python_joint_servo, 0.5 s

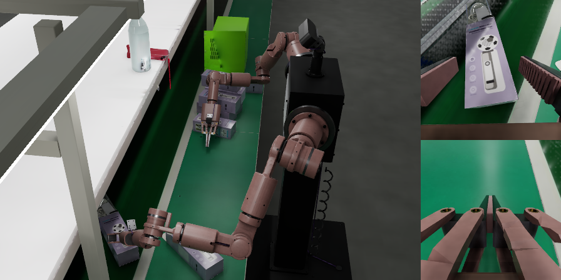R joints -81 59 89 -91 83 82 -73, 369 -217 45, 1 70 -71, 100 -1 0, 0. L joints -101 -61 81 -82 -77 65 70, 569 433 90, 48 -62 -62, -86 -48 -19, 80. Camera 114 1551 1291, 11 -82 -56, -99 -14 0
right.servo_j([-1.420, 1.021, 1.545, -1.596, 1.456, 1.439, -1.276])
right.gripper.move(0.000)
left.servo_j([-1.769, -1.059, 1.417, -1.425, -1.337, 1.130, 1.217])
left.gripper.move(0.080)

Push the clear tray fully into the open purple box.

left.servo_j([-1.834, -1.074, 1.439, -1.270, -1.372, 1.123, 1.337])
left.gripper.move(0.081)
